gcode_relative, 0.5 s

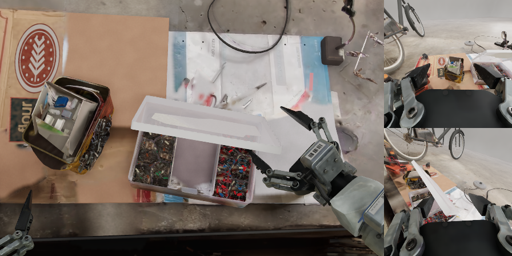R 514 -164 207, 72 57 -40, 68 -68 25, 83. L 413 221 255, 94 -13 -31, -14 -99 -2, 101. Camera 292 2 849, 33 -8 -94, -1 -100 8

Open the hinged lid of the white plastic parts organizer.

T1 G91 G1 X63.4 Y-0.6 Z12.3 A7.9 B8.2 C-1.7 S82.1
